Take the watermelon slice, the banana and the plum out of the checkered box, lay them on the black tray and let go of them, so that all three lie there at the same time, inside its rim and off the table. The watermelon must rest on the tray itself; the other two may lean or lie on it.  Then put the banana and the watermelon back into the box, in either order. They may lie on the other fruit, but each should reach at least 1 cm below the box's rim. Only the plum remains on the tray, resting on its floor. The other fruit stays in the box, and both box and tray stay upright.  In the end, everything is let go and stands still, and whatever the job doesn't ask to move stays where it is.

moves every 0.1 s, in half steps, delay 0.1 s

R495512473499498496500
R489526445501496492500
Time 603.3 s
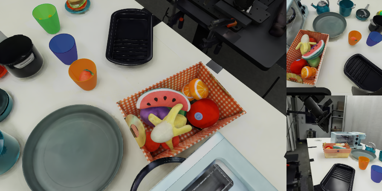C563 R529575352447570452437505577073

R484538425500494487500
R482552411501494484500
R481558413501496484500
R484552412500496483500
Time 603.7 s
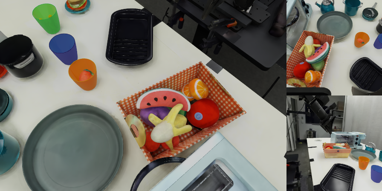C563 R526579342452572450434508575073

R485548410499496485495
R485546408497496484495
R487550409498496482500
R489554409498494480500
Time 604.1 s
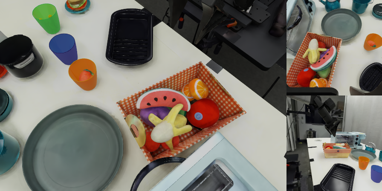C563 R523584329457575450434511574066

R492558408498494480500
R495560409499494478500
R497560410499494478500
R499562411502494477500
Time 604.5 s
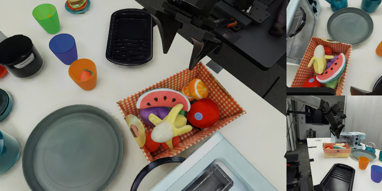C563 R519590316462576448433517572067

R502562420502494477500
R510558446505494479500
R518560462508494477495
R519560471510496478495
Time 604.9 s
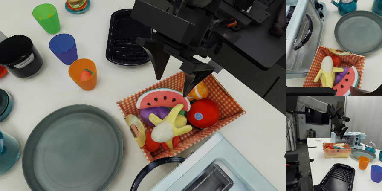C563 R516593303466576444432522570067

R517558468509496480500
R520562473510496478500
R524562481512496479500
R524560487511496481500
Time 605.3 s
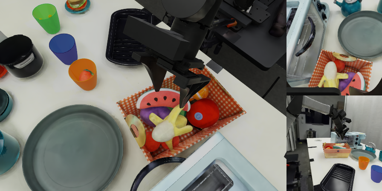C563 R514595296469576443432525569062

R524558491511496481500
R523556489511496481500
R522556486511496481500
R523558489512496483500
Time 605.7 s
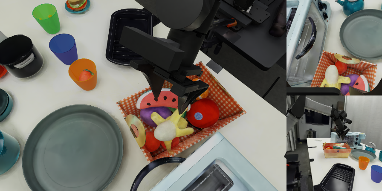C563 R514596294471576442432526569062

R527558497512496483500
R527556503512496483500
R526554505512496483500
R524552504512498485500
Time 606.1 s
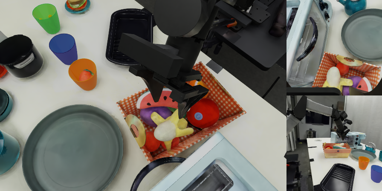C563 R514597293472577442432527568062

R521552505512498485500
R521552505512498485500
R521546505511498487500
R517532506510498491500
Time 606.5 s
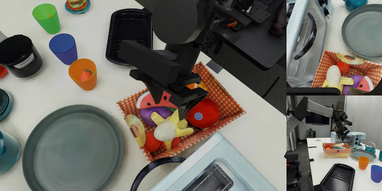C563 R516602293476580445433527569062

R510510501504498495500
R503496499
R497490497
R494492498
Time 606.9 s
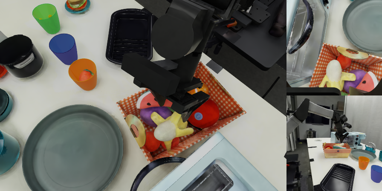C563 R518604294479582447433528569062

R494494498
R494494498
R496496499
R496498501
R496498501
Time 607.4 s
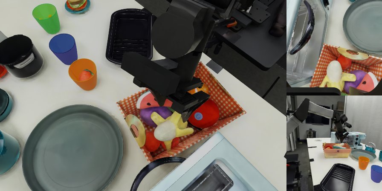C563 R518603293479582446433528569062

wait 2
R488518479498496506500
R483532462499494508500
R480536459499494510500
R482544460499492510500
R488544466501492509500
R485536465499492510500
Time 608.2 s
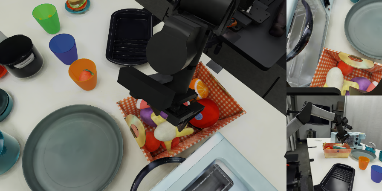C563 R516608289479581446432527568062

R485526469498494512500
R487524476499496510500
R489522482499496508500
R491526484499498508500
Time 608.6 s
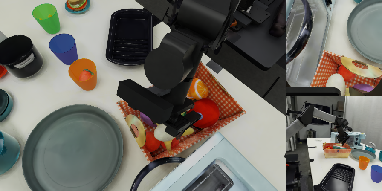C563 R514612286478580444430527566062

R492528487500498506500
R491530489500498506500
R494536492502498505500
R498540495505498504500
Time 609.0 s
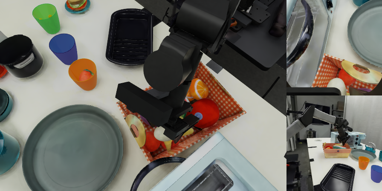C563 R513613284477579443429527565062

R500540500506498502500
R502536501506498502500
R502530501505498504500
R501530503506498502500
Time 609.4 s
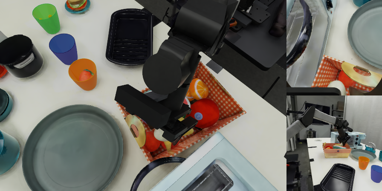C563 R513614283477578442429527565062

R503532503508498503500
R503528503508498503500
R503522503
R499514504
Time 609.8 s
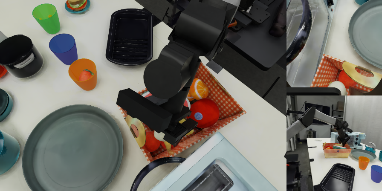C563 R514616283477579443428526565062

R497504503
R493496502
R495496502
R496496501
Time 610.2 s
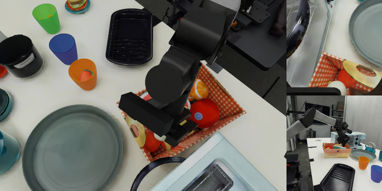C563 R514618284477580444428524565062

R497496501
R497496501
R497496501
R497496501
R498496499
R500496500
R500496500
R500496500
R501496498
R501496498
R501496498
hold
R500496500
R500496500498500499460
R500496500498500499460
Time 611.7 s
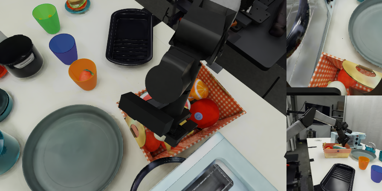C563 R514618284477580444428524565055

R501496498498500499473
R501496498498500499491
R500496500500500500493
R500496500500500500493
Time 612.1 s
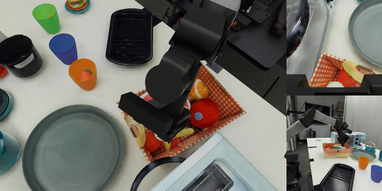C563 R514618284477580444428524565030

R500496500500502500493
R500472500
R500448500
R500408500495500502490
R499382502492500504490
R502396518497508501490
R502406530500514500490
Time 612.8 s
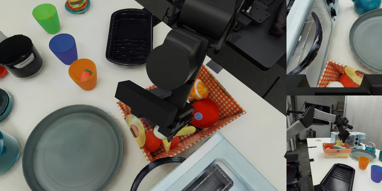C563 R512604281474576440427525564030

R499428544505530498490
R494436553508542494490
R491436550507542498490
R490434541502536501490
